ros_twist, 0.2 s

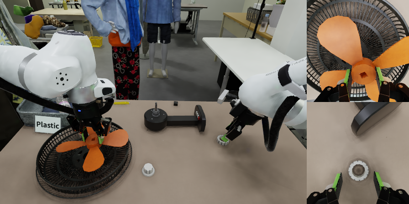R 507 -297 46, 21 31 -93, 85 -53 1, 66. L 402 200 112, 0 1 -100, -18 -98 -1, 50. Camera -50 3 570, 83 0 -56, 1 -100 2

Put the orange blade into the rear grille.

right_twist: {linear: {x: 0.000, y: 0.000, z: 0.000}, angular: {x: 0.00, y: 0.00, z: 0.00}}
right_gripper: {position: 0.066}
left_twist: {linear: {x: 0.009, y: 0.070, z: -0.007}, angular: {x: -0.02, y: -0.03, z: -0.04}}
left_gripper: {position: 0.010}
